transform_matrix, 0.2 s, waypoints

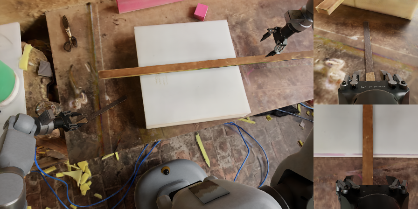R 513 -584 214, 5 21 -98, 97 -23 0, 84. L 527 340 47, 10 -59 -80, -99 -17 0, 49. Camera 209 138 1099, 24 -15 -96, -36 -93 6
right matrix: 0.229 0.972 0.047 0.513 0.950 -0.234 0.208 -0.584 0.213 -0.003 -0.977 0.214; gripper: 0.084
left matrix: 0.132 -0.986 0.103 0.527 -0.790 -0.167 -0.590 0.340 0.599 -0.003 -0.801 0.047; gripper: 0.049

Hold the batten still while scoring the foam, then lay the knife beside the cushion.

right matrix: 0.229 0.972 0.046 0.513 0.950 -0.233 0.207 -0.584 0.212 -0.004 -0.977 0.214; gripper: 0.085
left matrix: 0.133 -0.986 0.103 0.525 -0.789 -0.168 -0.591 0.355 0.600 -0.002 -0.800 0.093; gripper: 0.050
